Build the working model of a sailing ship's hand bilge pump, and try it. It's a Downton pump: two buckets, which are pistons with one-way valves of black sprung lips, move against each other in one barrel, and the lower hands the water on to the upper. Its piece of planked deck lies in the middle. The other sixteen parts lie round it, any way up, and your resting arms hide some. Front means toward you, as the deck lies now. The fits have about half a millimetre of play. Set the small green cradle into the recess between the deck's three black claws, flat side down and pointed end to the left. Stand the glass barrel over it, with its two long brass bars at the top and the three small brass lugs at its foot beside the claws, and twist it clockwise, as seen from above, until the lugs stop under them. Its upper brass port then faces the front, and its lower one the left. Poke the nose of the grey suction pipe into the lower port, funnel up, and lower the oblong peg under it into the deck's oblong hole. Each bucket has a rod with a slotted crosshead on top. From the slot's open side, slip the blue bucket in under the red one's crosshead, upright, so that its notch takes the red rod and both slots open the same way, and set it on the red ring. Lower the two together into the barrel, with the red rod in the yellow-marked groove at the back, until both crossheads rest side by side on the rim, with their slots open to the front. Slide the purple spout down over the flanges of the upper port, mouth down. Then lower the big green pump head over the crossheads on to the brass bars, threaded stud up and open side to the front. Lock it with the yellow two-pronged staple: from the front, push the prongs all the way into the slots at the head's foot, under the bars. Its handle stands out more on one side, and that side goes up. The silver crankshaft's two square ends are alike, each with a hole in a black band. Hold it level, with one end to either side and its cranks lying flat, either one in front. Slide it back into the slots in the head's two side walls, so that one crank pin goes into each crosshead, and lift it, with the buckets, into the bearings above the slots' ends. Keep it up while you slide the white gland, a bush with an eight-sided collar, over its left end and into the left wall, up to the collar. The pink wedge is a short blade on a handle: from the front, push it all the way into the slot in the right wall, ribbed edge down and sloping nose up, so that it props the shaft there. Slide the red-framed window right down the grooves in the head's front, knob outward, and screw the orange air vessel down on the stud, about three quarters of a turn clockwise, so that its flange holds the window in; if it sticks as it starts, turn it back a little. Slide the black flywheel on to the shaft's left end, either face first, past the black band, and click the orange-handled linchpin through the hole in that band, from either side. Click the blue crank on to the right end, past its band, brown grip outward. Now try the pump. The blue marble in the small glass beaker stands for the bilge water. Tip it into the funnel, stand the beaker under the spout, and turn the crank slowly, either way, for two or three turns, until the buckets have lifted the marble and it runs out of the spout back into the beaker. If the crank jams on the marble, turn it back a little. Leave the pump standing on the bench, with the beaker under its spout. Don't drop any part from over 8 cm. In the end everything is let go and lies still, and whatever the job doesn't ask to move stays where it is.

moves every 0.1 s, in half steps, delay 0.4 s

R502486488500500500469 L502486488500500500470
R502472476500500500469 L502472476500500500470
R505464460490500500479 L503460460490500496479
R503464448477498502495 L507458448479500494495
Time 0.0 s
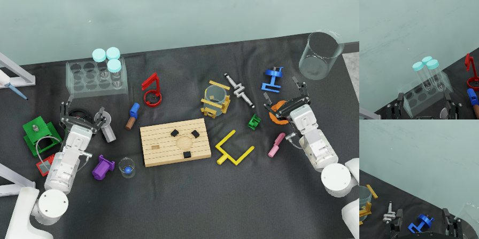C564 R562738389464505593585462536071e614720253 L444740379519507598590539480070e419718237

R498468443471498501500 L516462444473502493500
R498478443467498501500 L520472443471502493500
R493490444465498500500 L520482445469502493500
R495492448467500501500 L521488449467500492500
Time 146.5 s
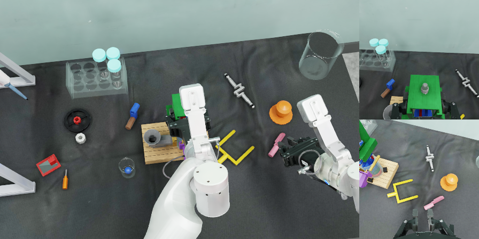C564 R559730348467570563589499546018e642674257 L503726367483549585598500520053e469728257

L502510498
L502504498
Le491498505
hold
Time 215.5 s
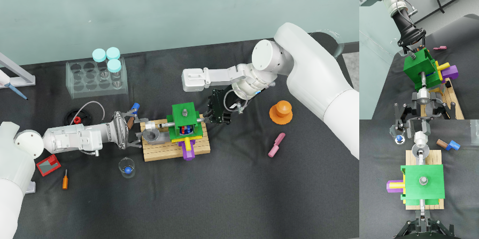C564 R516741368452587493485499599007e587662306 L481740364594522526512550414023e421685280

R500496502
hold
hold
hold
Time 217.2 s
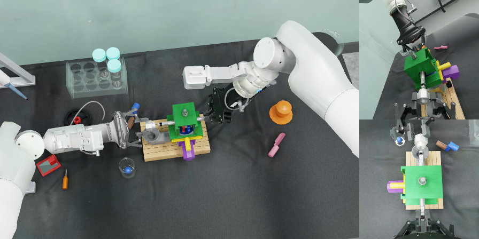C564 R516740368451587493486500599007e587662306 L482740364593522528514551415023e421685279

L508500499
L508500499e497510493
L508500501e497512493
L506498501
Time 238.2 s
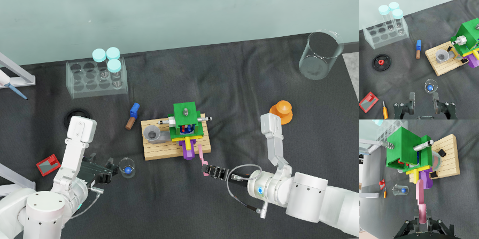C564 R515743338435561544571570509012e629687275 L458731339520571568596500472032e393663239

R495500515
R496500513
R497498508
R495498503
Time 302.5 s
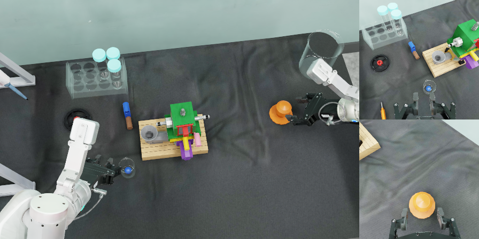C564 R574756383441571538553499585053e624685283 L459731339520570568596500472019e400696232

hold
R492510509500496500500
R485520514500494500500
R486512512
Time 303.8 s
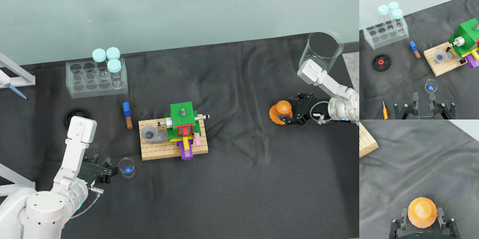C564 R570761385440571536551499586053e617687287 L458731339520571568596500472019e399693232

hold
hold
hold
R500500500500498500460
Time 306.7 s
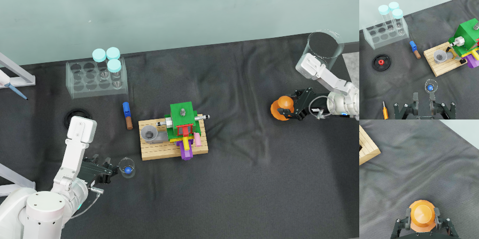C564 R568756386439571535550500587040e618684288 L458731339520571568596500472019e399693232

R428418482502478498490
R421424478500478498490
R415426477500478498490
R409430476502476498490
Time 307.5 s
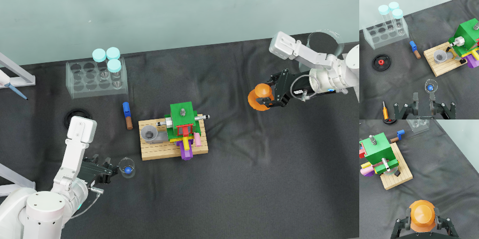C564 R545727379434573519527499596040e616674293 L458731339520571568596500472019e399693232

R425460477500480500490
R434466483500484500490
R434470483502484500490
R430474480502482500490
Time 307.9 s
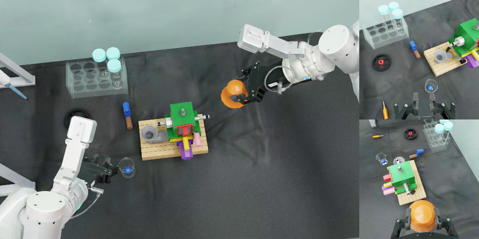C564 R527716374432573509512499599040e609669298 L458731339520571568596500472019e399693232

R430476480500480500490
R457486489500488500490
R465504492502488500490
R467516490500486500490
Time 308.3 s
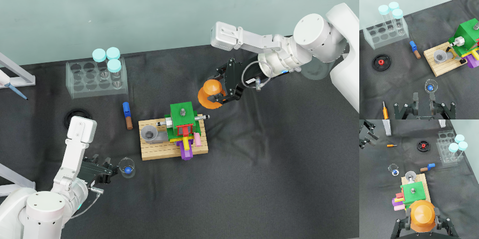C564 R514710370431573501501499600040e602666302 L458731339520571568596500472019e399693232

R462520485498486500490
R469520489500488502490
R481514493500492500490
R490518496e489490502
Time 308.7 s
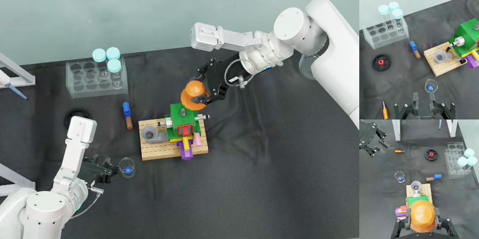C564 R506709368431572495491498600040e595665304 L458731339520571568596500472019e399693232

R496520497e496488501
R502520500
R500516500
R498516500
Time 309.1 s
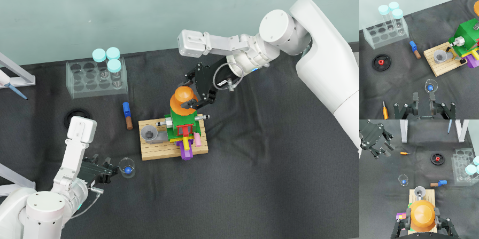C564 R501712366430571491486499599040e590665306 L458731339520571568596500472019e399693232

R500520498500498500490
R500516498
R498510498
R498506500e496492501
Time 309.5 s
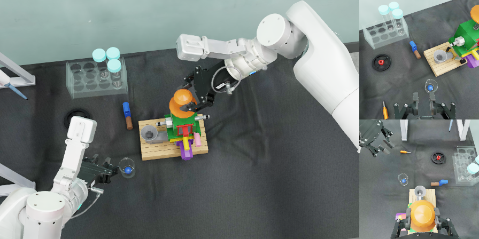C564 R502715367431572491486498599040e590665306 L458731339520571568596500472019e399693232

R498504500e496490501
hold
hold
hold
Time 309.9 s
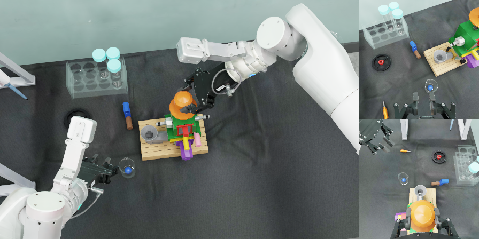C564 R502717366431571491485499599040e590665306 L458731339520571568596500472019e399693232

hold
hold
hold
R500504500
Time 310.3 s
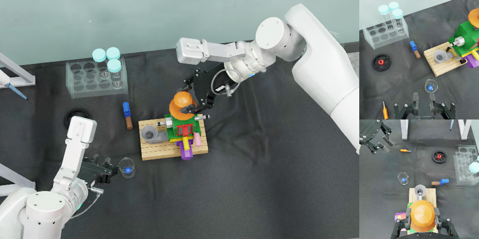C564 R502717367431572491485498599040e590665306 L458731339520571568596500472019e399693232

R500510500
R500512500
R500514498
R500512498
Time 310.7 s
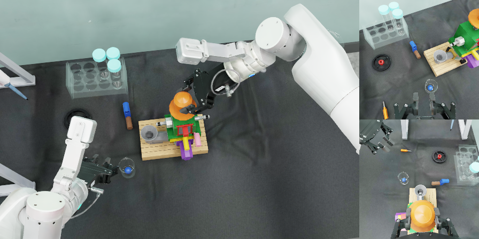C564 R502717367431572491485498599040e590664306 L458731339520571568596500472019e399693232

R500510498
R500510498e496492501
R500512500e496492501
R502506500
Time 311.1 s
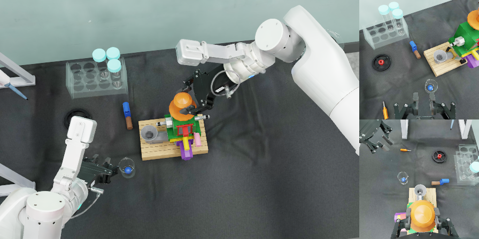C564 R502718367431572491485498599040e589665306 L458731339520571568596500472019e399693232

R500500502
R500500500
hold
hold
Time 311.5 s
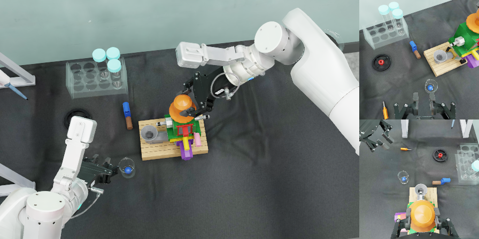C564 R502720366431572491485498599040e589664306 L458731339520571568596500472019e399693232

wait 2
R502506500498500500508
R502512500
R500514500
R498516498
R498516498
R501516496
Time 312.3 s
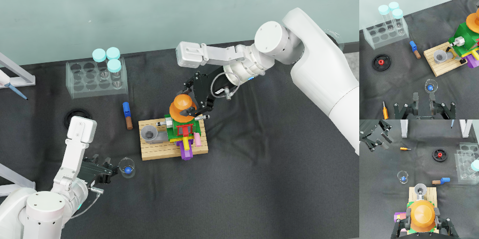C564 R502720367431572491485498599040e589664306 L458731339520571568596500472019e399693232

R500516498
R500508498
R500506500
R500504500
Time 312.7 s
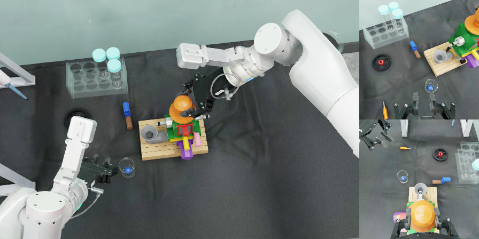C564 R502722367431572490485499599040e588665306 L458731339520571568596500472019e399693232

R500504498
R500504498
R500504498
R500504500
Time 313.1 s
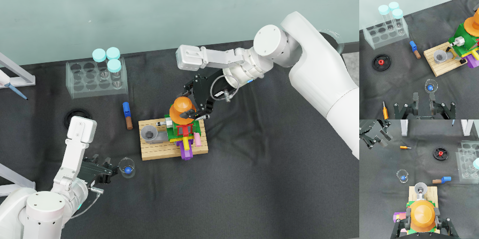C564 R502723367431572490485499599040e588666306 L458731339520571568596500472019e399693232

R500504500
R500504500
R500504498
R500504498
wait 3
R502504500500516500500
R502504500500532500500
R507504497500538500500
R507504497500538500500
R507502497500536500500
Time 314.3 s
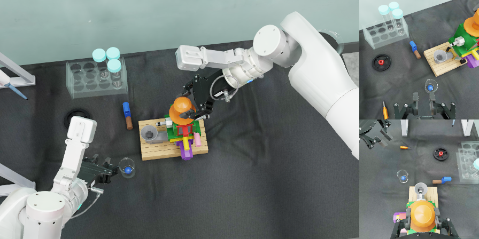C564 R501723367431572493489499599040e591666305 L458731339520571568596500472019e399693232

R507502497500536500500
R505504497500538500500
R505504497500538500500
R505504495500538502500
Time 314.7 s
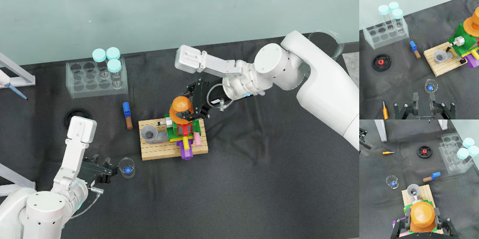C564 R501723367431572513516498599040e601668302 L458731339520571568596500472019e399693232

R505502495500536502500
R505504495498536500500
R503504496498538500500
R501504496500538500500
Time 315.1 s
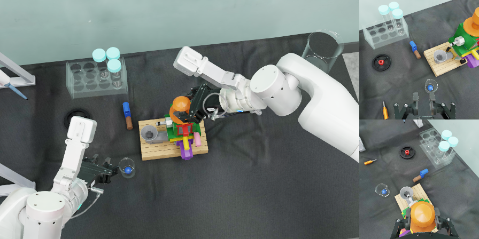C564 R501723367437571532543498590040e605674299 L458731339520571568596500472019e399693232

R499504496500536502500
R499504496500536502500
R498504498498536500500
R498504498498536500500
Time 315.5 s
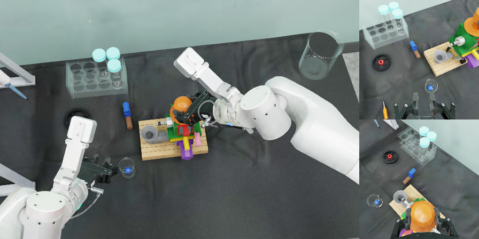C564 R502723367448571548567498575040e604682297 L458731339520571568596500472019e399693232

R498502498500538500500
R499502496500538500500
R498504498500536502500
R498502498500536502500
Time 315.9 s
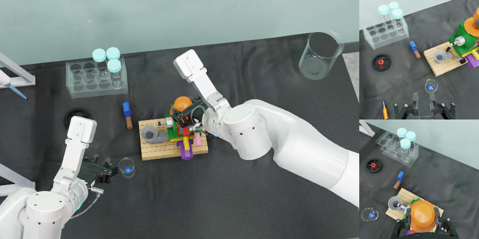C564 R502723367463571560584498554040e598690297 L458731339520571568596500472019e399693232

R498502498498538500500
R496502499498538500500e471370554
R501496506503534496500
R503488509505518495500
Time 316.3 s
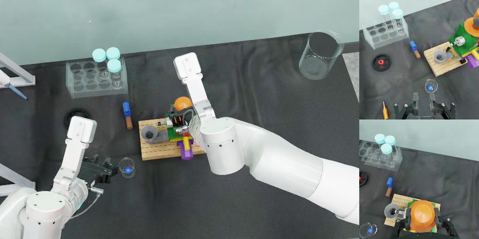C564 R502723367480570569596498529040e590689300 L458731339520571568596500472019e399693232

R501484508505504497500e488454510
R501486506e497480504
R499486506
R497488506
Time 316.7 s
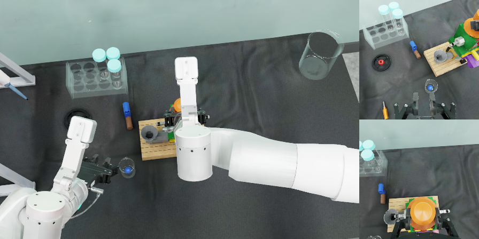C564 R502726366496571570600499507040e584675306 L458731339520571568596500472019e399693232

R497488506
R497488506
R497488506
R499490506
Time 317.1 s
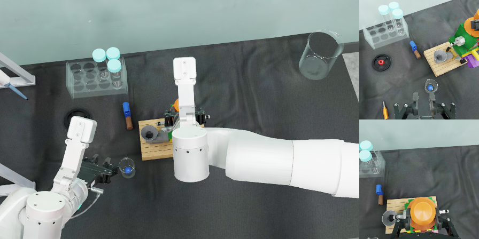C564 R502725366497571570600498507040e583671306 L458731339520571568596500472019e399693232

R499490504
R500494502
hold
hold
hold
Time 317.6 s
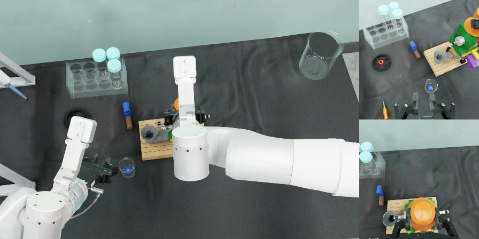C564 R502724367496571571600499507040e583671306 L458731339520571568596500472019e399693232

hold
R500500500500500500514
R500500500500500500510
R503510496498500498506
R503514494
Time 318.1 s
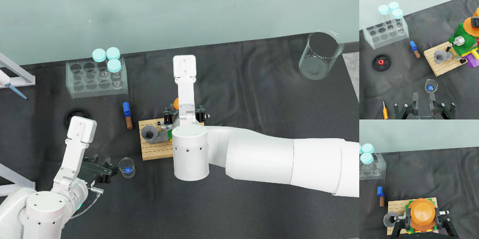C564 R502724367496571571600499507040e583670306 L458731339520571568596500472019e399693232

R501512494
R501508496
R498502502498484500500
R496496510498468500500
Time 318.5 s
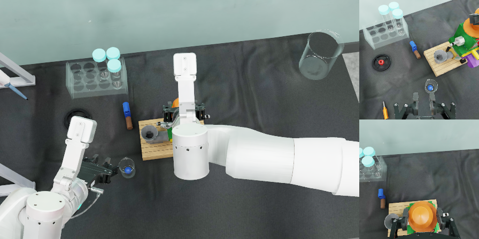C564 R502723368496570572600499506050e583670306 L458731339520571568596500472019e399693232

R508494514500480500500
R510492510502480500500e535470496
R500496500502468500500e544466493
R509492506502464498500
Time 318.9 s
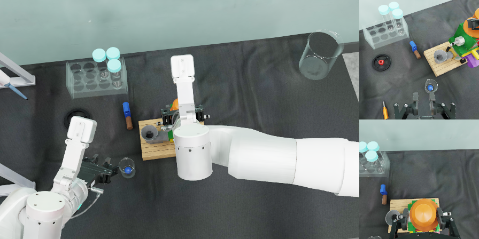C564 R501724367488571569598499519050e586669306 L458731339520571568596500472019e399693232

R509494506502464498500
R509496506502464500500
R507498505500464500500
R509498506500464498500
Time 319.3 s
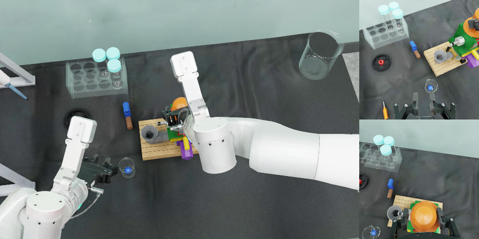C564 R500724367473571565592499539050e594665305 L458731339520571568596500472019e399693232

R509494508500466498500
R511496508500466500500
R509496508502466500500e520496491
R511498508502466498500
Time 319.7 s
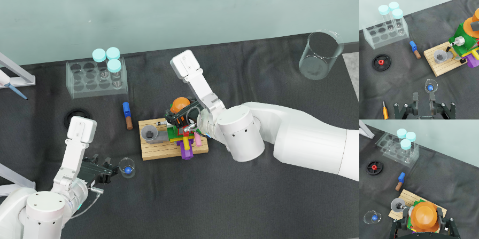C564 R500724367456571555578499563050e602662302 L458731339520571568596500472019e399693232

R507498505500464500500
R509498508500464500500
R509496510500466500500
R505498507500466498500
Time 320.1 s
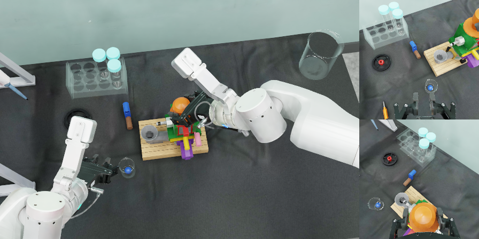C564 R500723367443571542558499581050e605660301 L458731339520571568596500472019e399693232

R501496506502464498500
R501496506502464498500
R501498506502464498500
R501498506500464500500
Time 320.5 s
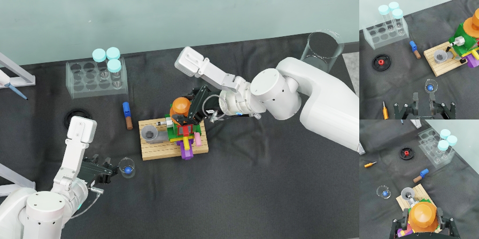C564 R501724367434571524534500594050e603658301 L458731339520571568596500472019e399693232

R501498506500464500500
R501502506500464498500
R499506504500464498500
R497506504502480498500e460520509
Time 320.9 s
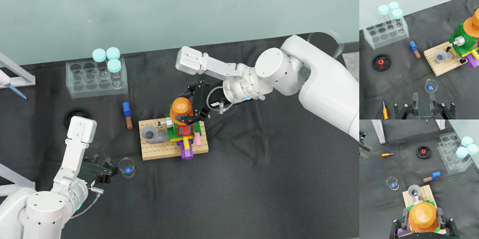C564 R501723366429571505507500600050e596657304 L458731339520571568596500472019e399693232

R499506504
hold
hold
hold
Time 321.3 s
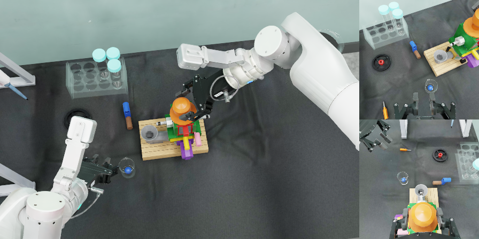C564 R501723367431571490484499599050e587659306 L458731339520571568596500472019e399693232

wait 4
R500502498498500500495
R500502498498500500495
R500500500500500500495
R498500498500500500495
R498500500500516500495
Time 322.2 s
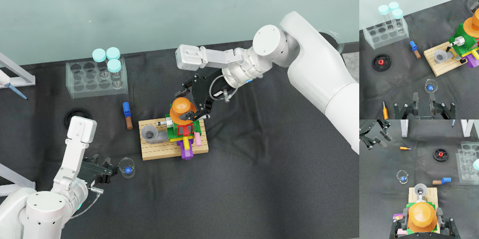C564 R501723367431571489484500599049e586660306 L458731339520571568596500472019e399693232

R502500502500532500495
R504496499502536502495
R504494499502536502495
R503494496500536500495
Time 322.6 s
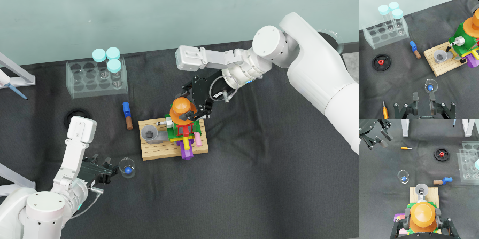C564 R501724367430571493490500599042e589660306 L458731339520571568596500472019e399693232

R502494498500536500495
R502494498502536500508
R502494498502538502500
R501496496500536502500
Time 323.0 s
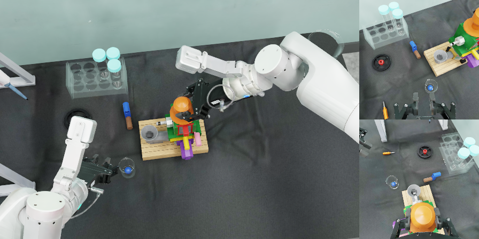C564 R501724367431571512517500599040e599659303 L458731339520571568596500472019e399693232

R499496496500536502500
R498496498502536502500
R498496498502536502500e505538497
R498496498500536502500e498540500
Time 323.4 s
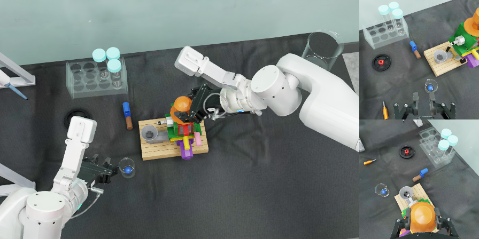C564 R502724368437571531543499590040e605661301 L458731339520571568596500472019e399693232

R496496497500536502500
R496496499502536502500
R496496499502536502500
R496496499502538500500
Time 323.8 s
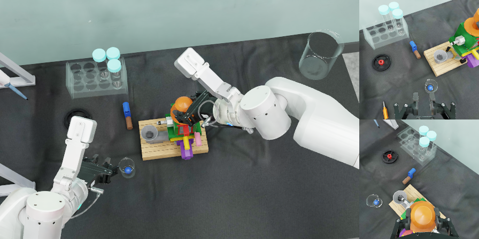C564 R502724368448571547566499575040e606667300 L458731339520571568596500472019e399693232

R496496501502538500500
R494496501502536500500
R496496501502536502500
R496496501502536502500
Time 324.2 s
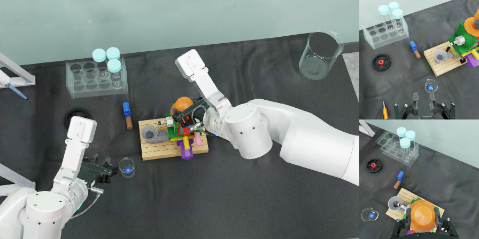C564 R502724368463571560584499554040e602672301 L458731339520571568596500472019e399693232

R496496501500538500500
R496496501500538500500
R496496501502536500500
R496496501502520500500e468468511
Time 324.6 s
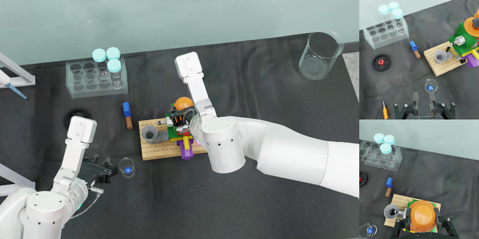C564 R503724368480570568596499529040e593675304 L458731339520571568596500472019e399693232

R497492504e489476506
R499492504
R500494502
R500494502
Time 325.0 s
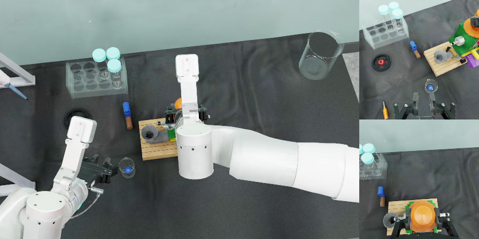C564 R502725368496570571600499507040e584675306 L458731339520571568596500472019e399693232

R500494502
R500494502
R500494502
R500496502
R500496502
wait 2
R500498502500500502514
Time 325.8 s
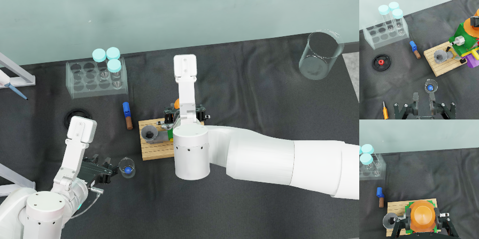C564 R502724368496570571600499507040e583673306 L458731339520571568596500472019e399693232

R500498500500500502510
R500506498498500500506
R501508496
R501508496
